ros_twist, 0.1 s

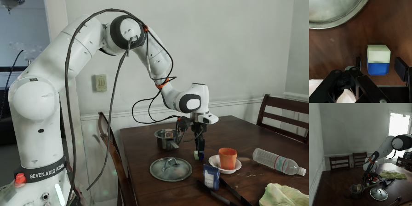R 628 -165 33, 0 -1 -100, 75 66 -1, 58. Camera -127 -606 482, 70 68 -21, 69 -72 -4

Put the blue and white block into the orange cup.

twist: {linear: {x: 0.000, y: 0.000, z: 0.000}, angular: {x: 0.00, y: 0.00, z: 0.00}}
gripper: {position: 0.058}
